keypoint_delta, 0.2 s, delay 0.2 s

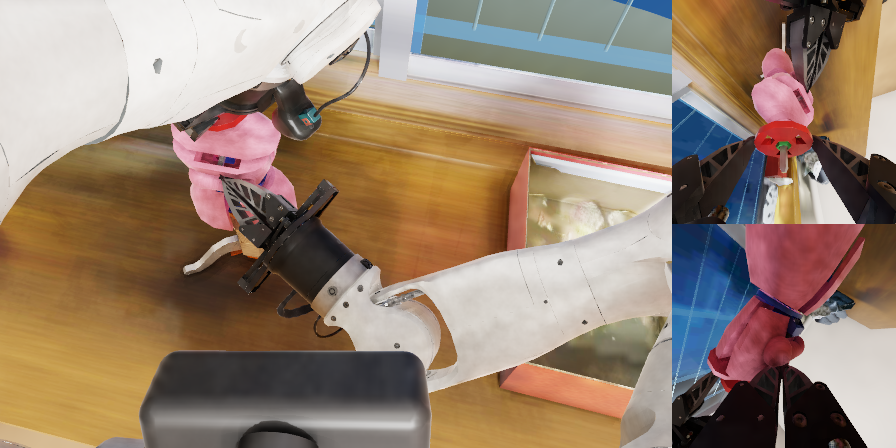R -120 573 372, -72 -17 67, -65 50 -57, 0. L -126 496 425, -39 86 34, -66 0 -75, 68. Camera 854, -1 87 49, 100 1 0

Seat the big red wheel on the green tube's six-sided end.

R502499508500498499500498499 L500500500527500531473500469
